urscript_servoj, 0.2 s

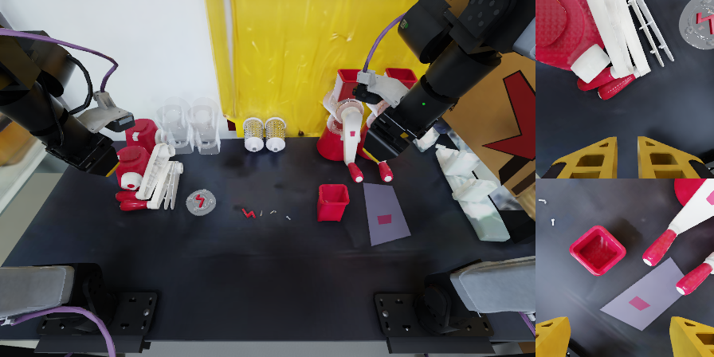R joints 18 77 81 -79 -6 -25, 241 -209 220, 19 18 -97, 70 -72 0, 59. L joints 4 71 65 -74 5 31, 224 311 169, 18 -8 -98, -46 -89 -2, 9. Camera -88 1 526, 63 -1 -78, 0 -100 1
servoj([0.3202, 1.3488, 1.4068, -1.3861, -0.1125, -0.4377]) # right
rq_move(93) # right
servoj([0.0718, 1.2372, 1.1312, -1.2898, 0.0873, 0.5460]) # left
rq_move(232) # left

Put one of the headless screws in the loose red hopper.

servoj([0.4504, 1.4092, 1.3681, -1.3354, -0.1154, -0.5054]) # right
rq_move(111) # right
servoj([0.2756, 1.1847, 1.1551, -1.3835, 0.1899, 0.8586]) # left
rq_move(234) # left
